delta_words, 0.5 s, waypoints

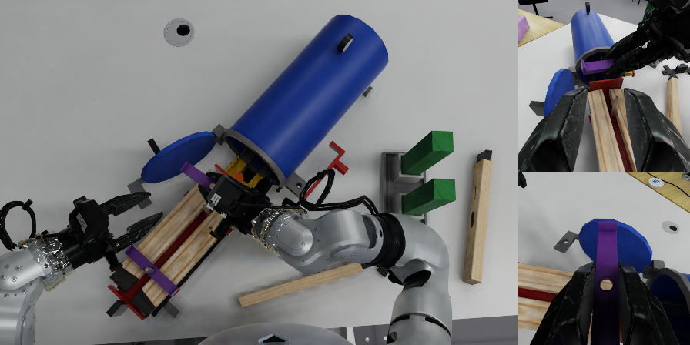R -70 651 136, -71 46 54, 57 -9 82, 16. L -145 615 96, 78 34 52, 58 -7 -81, 28. Camera 839, 0 97 23, 100 0 0

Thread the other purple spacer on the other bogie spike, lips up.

R left 12 down 20 near 16 tipnear 7 cw 6 tipleft 1 close 15 L right 0 open 1
